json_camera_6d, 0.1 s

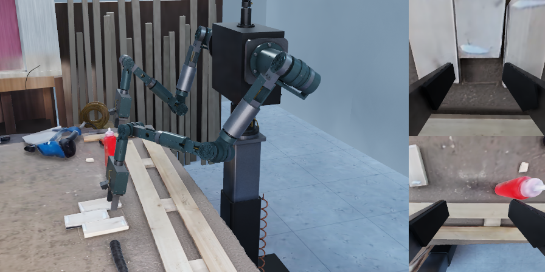R -369 -36 2006, -19 94 28, -31 -33 89, 80. L -339 244 1709, -20 93 30, -36 -36 86, 63. Base. Head 0 55. Camera 878, 0 -94 -34
{"right": {"position": [-0.369, -0.036, 2.006], "rotation": [-0.932, -0.084, -0.352, -0.308, -0.326, 0.894], "gripper": 0.080}, "left": {"position": [-0.339, 0.244, 1.709], "rotation": [-0.908, -0.065, -0.413, -0.365, -0.358, 0.859], "gripper": 0.063}, "base": [0.000, 0.000, 0.000], "head": [0.000, 0.958]}

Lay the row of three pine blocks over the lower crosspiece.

{"right": {"position": [-0.369, -0.036, 2.006], "rotation": [-0.932, -0.085, -0.353, -0.309, -0.326, 0.894], "gripper": 0.080}, "left": {"position": [-0.319, 0.250, 1.669], "rotation": [-0.888, -0.102, -0.448, -0.366, -0.434, 0.823], "gripper": 0.079}, "base": [0.000, 0.000, -0.003], "head": [0.000, 0.956]}
